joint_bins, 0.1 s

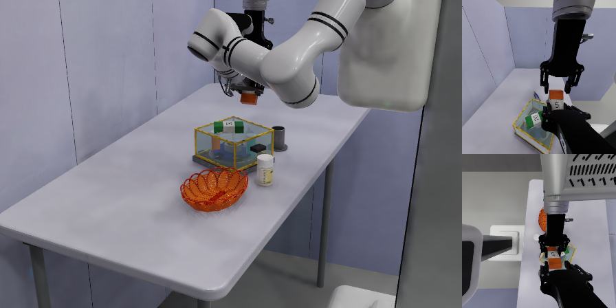R joints 87 96 -114 -81 -100 -105 167, 292 -4 257, 0 6 -100, 100 5 0, 49. L joints -20 -96 99 94 87 74 -115, 289 17 209, 5 -84 -54, -100 -6 0, 36. Camera -151 1232 592, 34 -85 -39, -93 -37 1

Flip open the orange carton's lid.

129 129 127 131 128 128 128 172 128 128 128 128 128 128 128 117
